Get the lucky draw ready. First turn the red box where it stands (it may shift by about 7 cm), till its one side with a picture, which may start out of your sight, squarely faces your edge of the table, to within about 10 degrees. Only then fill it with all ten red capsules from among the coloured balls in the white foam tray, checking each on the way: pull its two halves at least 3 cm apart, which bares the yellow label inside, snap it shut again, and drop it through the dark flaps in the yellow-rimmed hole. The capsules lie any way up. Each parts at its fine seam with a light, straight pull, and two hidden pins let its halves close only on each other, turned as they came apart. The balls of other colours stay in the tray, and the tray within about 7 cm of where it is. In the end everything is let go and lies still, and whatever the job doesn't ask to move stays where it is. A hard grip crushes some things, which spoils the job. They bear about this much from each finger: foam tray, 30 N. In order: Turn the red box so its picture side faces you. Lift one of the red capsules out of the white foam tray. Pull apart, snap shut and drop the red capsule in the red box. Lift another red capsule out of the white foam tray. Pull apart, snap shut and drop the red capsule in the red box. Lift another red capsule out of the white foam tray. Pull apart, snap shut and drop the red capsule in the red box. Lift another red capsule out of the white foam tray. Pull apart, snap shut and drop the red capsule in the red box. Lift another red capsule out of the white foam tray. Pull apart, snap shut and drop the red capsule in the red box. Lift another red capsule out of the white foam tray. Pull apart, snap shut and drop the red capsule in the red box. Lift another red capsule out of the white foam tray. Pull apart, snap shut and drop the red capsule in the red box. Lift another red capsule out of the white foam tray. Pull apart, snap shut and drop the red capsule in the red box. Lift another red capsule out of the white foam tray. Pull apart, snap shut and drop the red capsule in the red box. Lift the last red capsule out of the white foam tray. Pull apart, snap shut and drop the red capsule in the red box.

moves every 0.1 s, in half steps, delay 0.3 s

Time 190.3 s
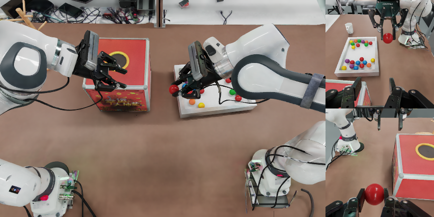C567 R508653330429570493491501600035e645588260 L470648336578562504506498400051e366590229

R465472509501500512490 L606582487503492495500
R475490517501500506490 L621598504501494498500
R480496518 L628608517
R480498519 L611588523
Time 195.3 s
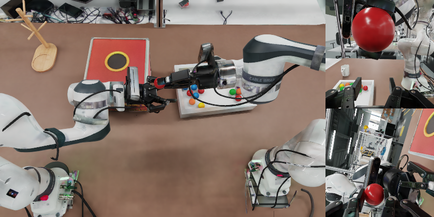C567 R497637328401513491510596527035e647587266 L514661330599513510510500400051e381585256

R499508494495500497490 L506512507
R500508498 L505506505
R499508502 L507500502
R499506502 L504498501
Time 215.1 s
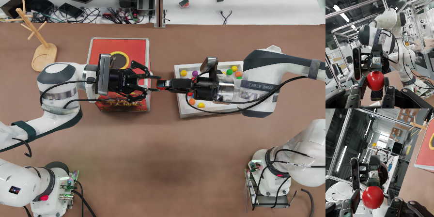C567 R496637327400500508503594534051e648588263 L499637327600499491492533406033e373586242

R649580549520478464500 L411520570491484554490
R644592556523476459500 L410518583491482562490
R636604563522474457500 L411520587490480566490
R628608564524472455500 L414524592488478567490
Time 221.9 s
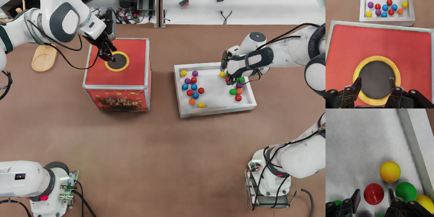C567 R601748398500600500524500597051e617597319 L449677385534594504510500401052e379588276

R501494496
R501494496
R501494496
R501494496
R501494496500500500460
R501494496500500500460
R501494496500500500460
R501496496500500500465
R502498493500500500466 L500498500
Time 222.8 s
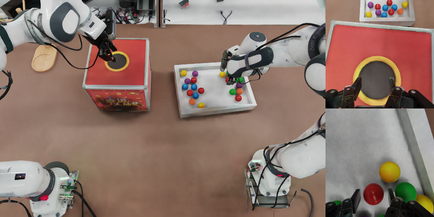C567 R601747398500600500524500597043e617597319 L449677385534594503510500401052e379588276

R502498493500500498466
R502484493 L498486500
R503468495 L500474500
R499432494500500500490 L500444498
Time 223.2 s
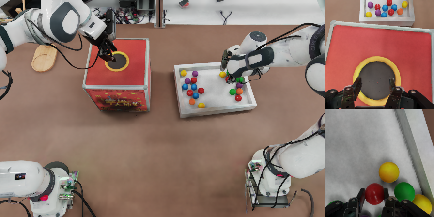C567 R601747398499600500524500597035e618596318 L449677385534594503510500401052e379588276

R496400493 L501418496500500498500
R475376475500496508490 L505412478500500494500
R453366460502496514490 L507414463504500491500
R420370436502492524490 L515432436504498483500
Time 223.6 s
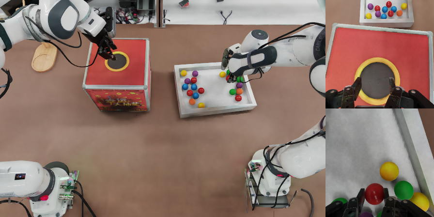C567 R600742398498600500524500597035e619594315 L450673385534594503510499401052e379588276

R394378417503490534490 L521450414504498476500
R379386407504486540490 L522464399506500474500
R374392404504484540490 L517476395506500476500
R374392404502484541490 L513480396508500475500
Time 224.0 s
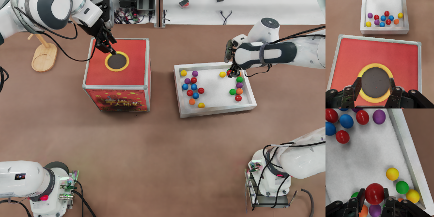C567 R593723394490599501522502598035e626588301 L453661382539592502510498401052e380587271

R375392406503486543490 L512480400510498475500
R375390408503486543490 L513482404512498472500
R376388410503486543490 L511482406512496472500
R376388410504486540490 L510486411512496474500
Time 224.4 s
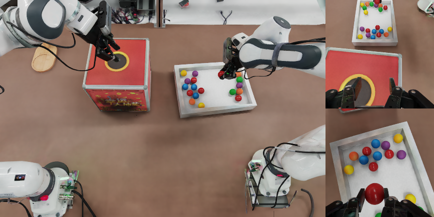C567 R574706380468595501513504599035e634585284 L458656369550586501509496401052e380585259

R374388412504486538490 L509486415512494474500
R374388412503488534490 L507488424513494476500
R374388412502490531490 L505490431513494478500
R374388412501492527490 L503492437513494478500
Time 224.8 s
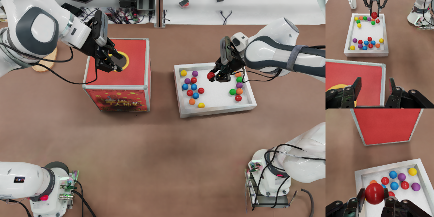C567 R555690367448586499505504600035e643585273 L463653355561579501508495400052e378586245

R373388415500494525490 L502492442513494478500
R370384420500496525490 L500494444511494479500
R367382424498498523490 L500494444512494481500
R363380425498498523490 L498492445512492481500
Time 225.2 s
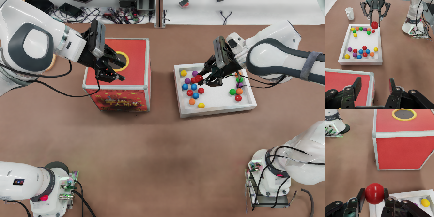C567 R537674353435576496497502600035e649587266 L467650345569573502507496400052e376588234

R361380426496500524490 L501492446512492481500
R362384430496500524490 L503496448512492481500
R365388431495500522490 L504500451512492481500
R386410449494500518490 L524522465510492483500
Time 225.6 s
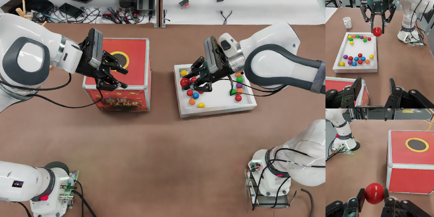C567 R519657339427568494492499600035e652588264 L470648336575566502507496400052e373590227

R402432465493500512490 L544542478511492487500
R429462489493502506490 L576572497510492491500
R446482506492506502490 L599594510509492496500
R456494513492506500490 L611608523506494499500
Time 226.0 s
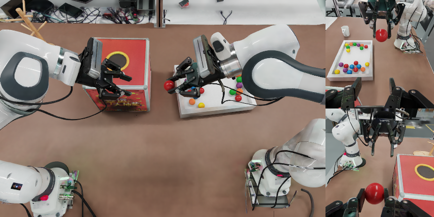C567 R504642327420559492488497599035e652588264 L475646328580560503507496400052e370592221

R460496512492506500490 L616612533504494499500
R462496512492506500490 L599590539
R464494511492506500490 L578570540
R467498508494504500490 L544544536502494500500
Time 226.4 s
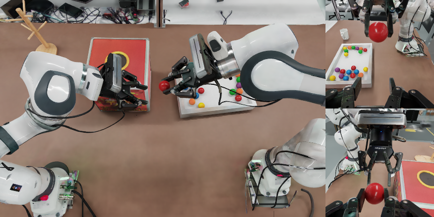C567 R501639326419558492487496599035e651588265 L489657325582558506508499400052e373590227

R475502506 L517526533504494499500
R484506504 L499514527506492499500
R495504503 L489510521508492500500
L484510518508492500500
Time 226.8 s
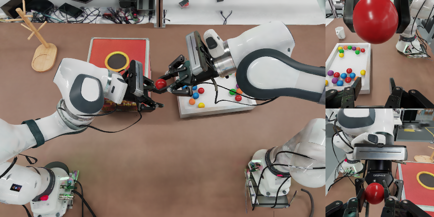C567 R498637327418557492489499599035e649587266 L502666327582558504507497400052e379586241

R506498499 L484510518508492500500
R507496496 L485512514506494500500
R507496496 L485512508504496501500
R507496496 L487508505
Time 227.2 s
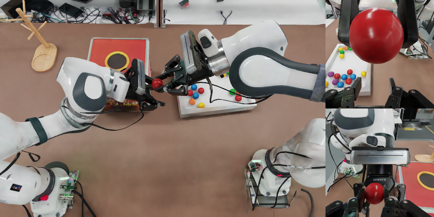C567 R496639327419558492490500599035e646586268 L503666329582557505508497400052e380586244

R507496496 L490504502
R507496496 L494498501
R507496496 L498496499
R507498496 L497494497
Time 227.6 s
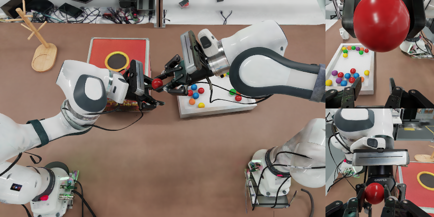C567 R496639327419558492490500599035e646586268 L502668330582557508510499400052e381586243

R508500498 L499494496
R508504498 L497494497
R506508499 L497498497
R506508499
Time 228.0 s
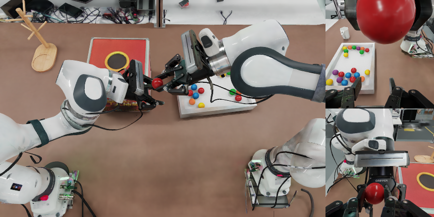C567 R496637327418557492490499599035e647586268 L502668331582557508510500400052e381586243

R506506499
R504504499
hold
hold
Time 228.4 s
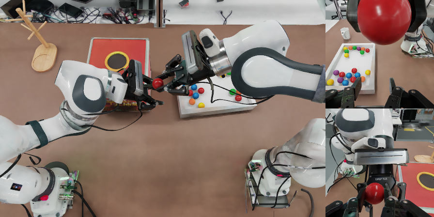C567 R496638327419557492490499599035e647586268 L501668330582557509510501401052e380586242

hold
hold
hold
hold
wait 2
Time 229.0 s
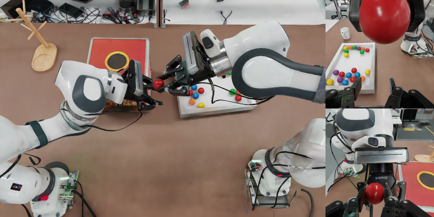C567 R497638327419558492490499599035e647586268 L501668330582557508510500401052e380586242

hold
R500500500487506499490 L490488502503500495500
R500500500474510496490 L480476503507502488500
R500500500448522489490 L455450501518506475500
R499498502426532484490 L428430502530508463500
R496494507406540479490 L416412493538508455500
R491492513397544477490 L411402481541508450500
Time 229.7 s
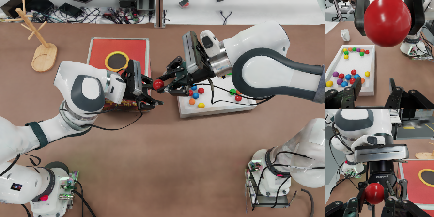C567 R497639326419558490493508599035e647586267 L501666330584553508510500400052e380587240

R484494517393546476490 L428398467541510450500
R478498520393546476490 L446398458541510450500
R472502521406540479490 L480416462536508456500
R472504521419534481490 L506434467530506463500
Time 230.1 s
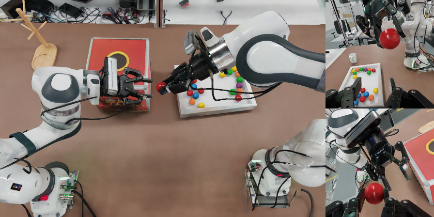C567 R499638324422558478516552584035e646586267 L491653332595530512508515401052e375589231

R472502521445522487490 L529464478519506477500
R476500520465514490490 L543486489511504487500
R478498520480506495490 L549502498505502497500
R480498518489504497490 L554512503
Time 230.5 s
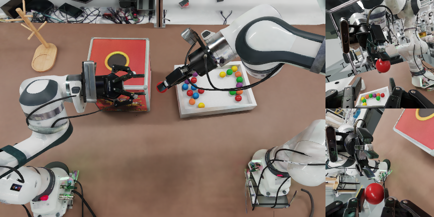C567 R499638324422554468536581547035e643586270 L487638327599504511510531406052e370592222

R480498519493502498490 L553516507
R480500519 L547520513
R480500519 L535522518
R482502517 L527524518497498505500
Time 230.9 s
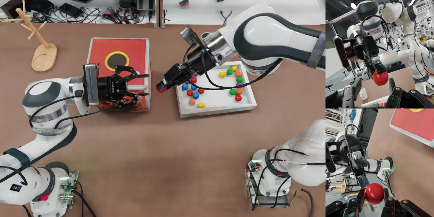C567 R499638324422552466540584537035e641585271 L491635325599498510510535407052e371592223

R487504514 L523524517497498505500
R491502506 L520524515497498505500e512488530
L520522514497498505500e511490528
R501498496 L520522514497498505500
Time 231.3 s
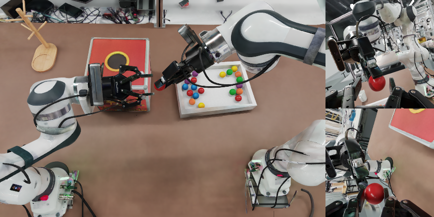C567 R497638326422552465541584535035e640585272 L494635325600497509510535407052e372591225

R505496495 L516518514
R505498495 L512512514
R505498495 L506508509
R505498495 L501502504
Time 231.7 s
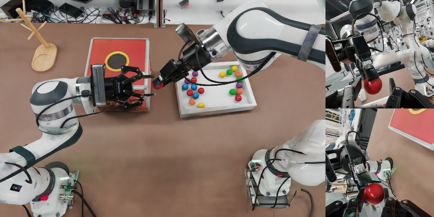C567 R496639327422552465541584534035e638585274 L496636326600499510510534407052e372590226

R505498495 L498500499
R505498497 L495498497
R505498497 L495496495
R506498499 L495496495
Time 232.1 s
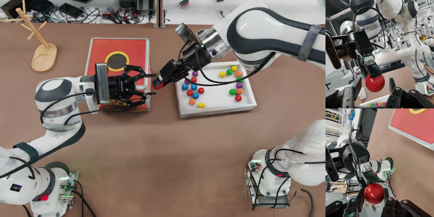C567 R496638327422552465541584535035e638585274 L497638327599499510510534406052e373589229

R506500499 L495496495
R506502499 L495496495
R506506499 L495496495
R506506499 L495496495
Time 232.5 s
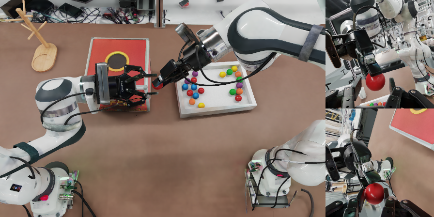C567 R496638326422552465541584535035e638585273 L497638328599499510510534406052e373589230

R504506499 L495496495
R502504500 L495498497
L495500497
L495502497
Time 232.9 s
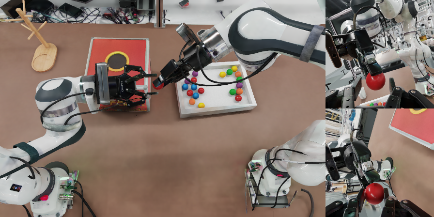C567 R496638326422552465541584535035e638585273 L497638327599499510510534406052e373589229

L495504497
L498504499
hold
hold
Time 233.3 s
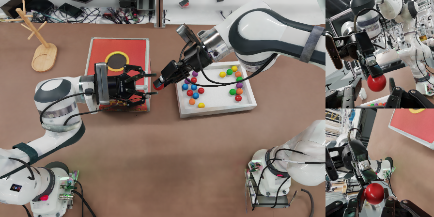C567 R496638326422552465541584535035e638585273 L497637327599499510510534407052e373589229

hold
L500498500500502500460
L500498500500502500460
L500498500500502500460
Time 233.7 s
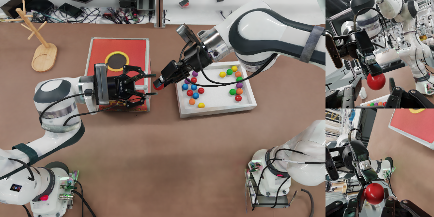C567 R496638326422552465541584535035e638585273 L497638327599500510510534407052e373590228

L500498500500500500466
L500498500500500500466
L500498500500500500466
R500500500500500502518
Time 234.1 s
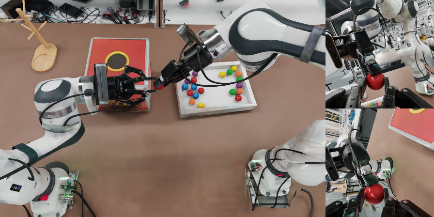C567 R496638326422552465541584535035e638585273 L497638327599500510510534407033e373590228

R500500500500500502518
R500500500500500502518
R500500500500500502512
hold
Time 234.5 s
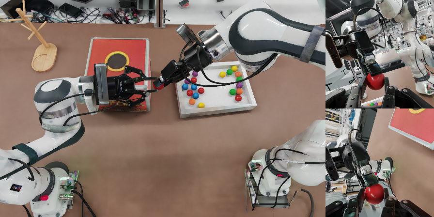C567 R496638326422552465541584535038e638585273 L497638327599500510510534407033e373590228

hold
hold
hold
hold
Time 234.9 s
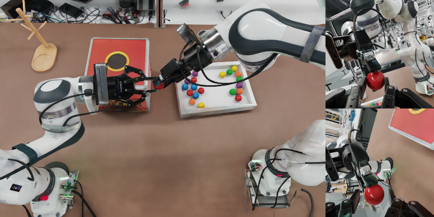C567 R496638326422552465541584534052e638585273 L497638327599499510510534407033e373590228

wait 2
R505496503501500504500
R512490505501502506500
R527486510502508518500
R541482514503512528500
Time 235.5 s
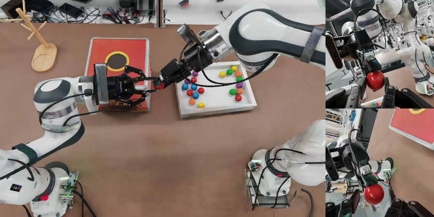C567 R497638326422552465540585535052e639585272 L497638327599499510510534407033e373590228

R549488512502520541500
R551496508503524551500
R540506496504526557500
R528514487504526557500
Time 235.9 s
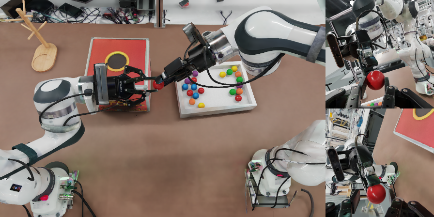C567 R498636328415543469533588534052e642585270 L497638327599499510510534407033e373590228

R508514482504522548500
R494512483505518542500
R478502487503510528500
R468492489502502518500
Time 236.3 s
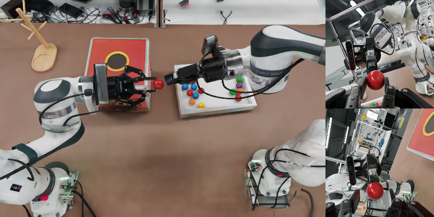C567 R503637329403515484509594533052e650587266 L496638327599499510510534407033e373590228

R463486493501498510500
R462488495500496506500
R464492497
R465494501
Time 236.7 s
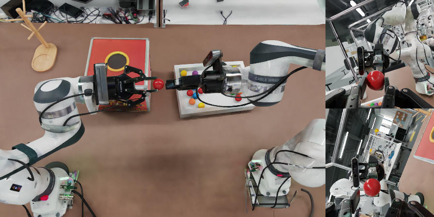C567 R502639327400502492499594535052e651588266 L496638327599499510510534407033e373590228

R468492502
R468492502
R468490502
R469490502
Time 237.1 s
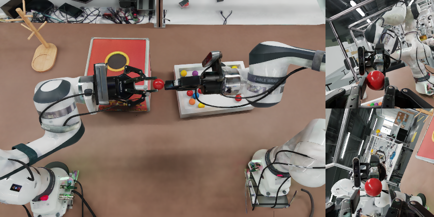C567 R502639327400501492498594535052e651587266 L496638327599499510510534407033e373590228

R472494503
R478500503
R489502505
R497502503
R504498501
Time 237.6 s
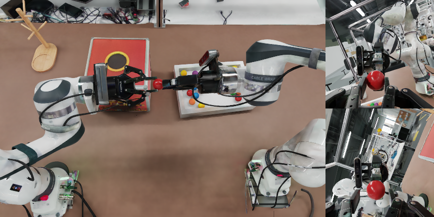C567 R499637327400499491496594535052e649587268 L496638327599499510510534407033e373590228

R508496500
R508494500
R508494498
R508496498
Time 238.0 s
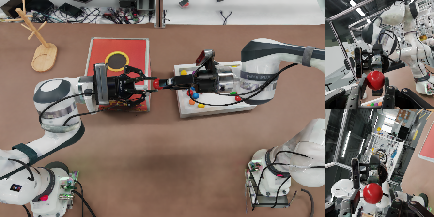C567 R497638327400500490497594534052e646586269 L496638327599499510510534407033e373590228

R507496496
R507496496
R507496494
R507496494
R507498496
R507500496500500498460
R507504496500500498460
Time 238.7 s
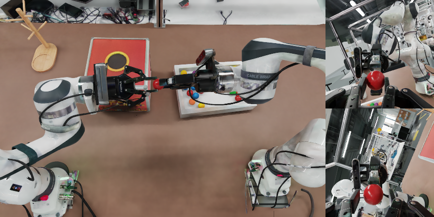C567 R497638327400499490496594534052e647586269 L496638327599500510510534407033e373590228

R506506499500500498460
R504504499500500498464
R502502500500500498466
R502502500500500498466
